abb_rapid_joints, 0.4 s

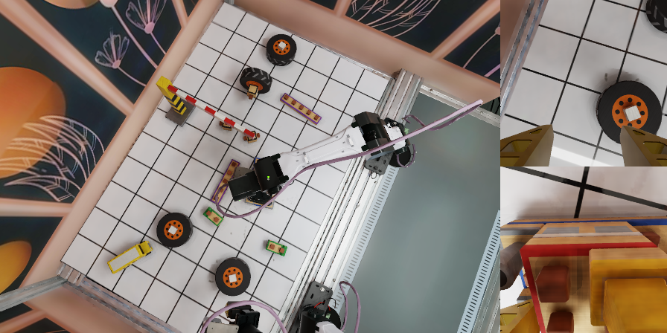R joints 46 131 113 -72 0 32, 307 15 62, 0 0 -100, 24 -97 0, 63. L joints 17 55 51 -52 0 0, 238 378 183, 54 17 -83, 29 -96 -1, 43. Camera 302 123 924, 8 -16 -98, -89 -46 0
T_ROB_R: MoveAbsJ [45.6,130.5,112.6,-71.7,0.3,32.0], vmax, fine, tool0;
T_ROB_R: g_MoveTo 63.0;
T_ROB_L: MoveAbsJ [17.0,54.6,50.8,-52.0,0.3,0.4], vmax, fine, tool0;
T_ROB_L: g_MoveTo 42.8;

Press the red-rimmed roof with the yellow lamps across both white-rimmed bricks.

T_ROB_R: MoveAbsJ [45.9,130.5,112.4,-71.6,0.3,32.2], vmax, fine, tool0;
T_ROB_R: g_MoveTo 83.2;
T_ROB_L: g_MoveTo 43.8;
